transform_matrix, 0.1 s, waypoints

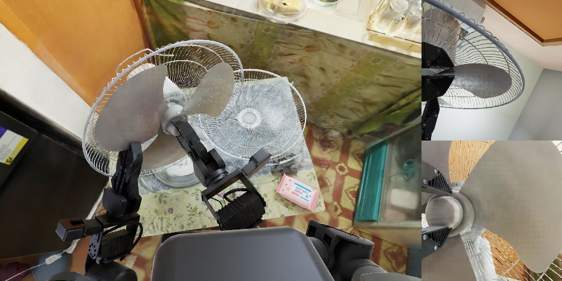R 369 102 374, 80 57 -15, -18 -1 -98, 46. L 311 202 399, 86 -23 46, -45 -78 44, 11. Camera 143 21 898, 35 1 -94, 2 -100 0
right matrix: 0.565 -0.184 0.804 0.369 -0.819 -0.006 0.574 0.102 -0.100 -0.983 -0.154 0.374; gripper: 0.046
left matrix: -0.259 -0.446 0.856 0.311 0.586 -0.777 -0.228 0.202 0.767 0.443 0.463 0.399; gripper: 0.011

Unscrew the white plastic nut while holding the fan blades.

right matrix: 0.569 -0.176 0.803 0.370 -0.818 -0.014 0.576 0.102 -0.090 -0.984 -0.152 0.375; gripper: 0.033
left matrix: -0.267 -0.441 0.857 0.311 0.586 -0.780 -0.219 0.202 0.765 0.444 0.467 0.399; gripper: 0.000
